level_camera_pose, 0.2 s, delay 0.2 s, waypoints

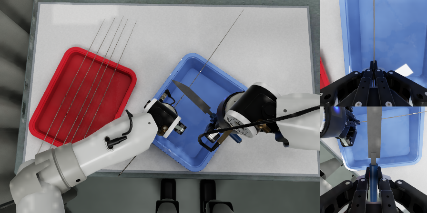R 133 616 61, -8 100 2, 69 4 72, 16. L 16 764 86, 11 98 15, 80 0 -60, 4. Camera 837, -1 99 15, 100 1 0
R533654265492600502569504572016 L504691271511598515580500440004

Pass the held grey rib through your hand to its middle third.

R533654265491600502569504572000 L500676267524593528574501433000
